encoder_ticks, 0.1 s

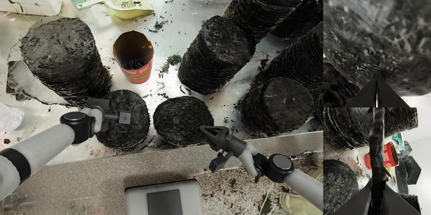R joints 5 74 -31 -124 -34 -17 9, 385 -114 220, 62 75 -25, 44 -6 90, 8. L joints 54 159 51 -110 47 15 -22, 492 213 152, 30 -7 -95, -93 21 -31, 0. Camera 270 70 858, 30 -9 -95, -12 -99 6
2109,2889,1697,634,1666,1858,2154,8,2667,3861,2628,793,2583,2216,1800,0

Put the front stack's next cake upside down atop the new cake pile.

2137,2975,1693,588,1869,1874,2165,7,2667,3861,2628,793,2583,2216,1800,0
